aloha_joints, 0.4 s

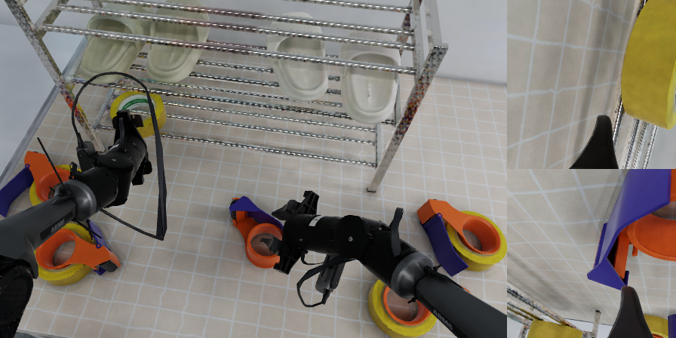R joints 37 101 -63 38 24 108, 315 20 104, 30 58 -76, -95 23 -20, 46. L joints -6 95 -54 -84 -17 -21, 455 325 129, 79 22 -57, 54 18 82, 69. Camera 13 2 768, 54 10 -84, 18 -98 0
[-0.106, 1.659, -0.941, -1.472, -0.299, -0.361, 0.69, 0.651, 1.761, -1.093, 0.665, 0.413, 1.879, 0.47]

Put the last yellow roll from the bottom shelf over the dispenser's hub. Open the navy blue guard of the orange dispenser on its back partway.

[-0.103, 1.655, -0.949, -1.546, -0.327, -0.285, 0.70, 0.660, 1.770, -1.099, 0.668, 0.403, 1.875, 0.47]
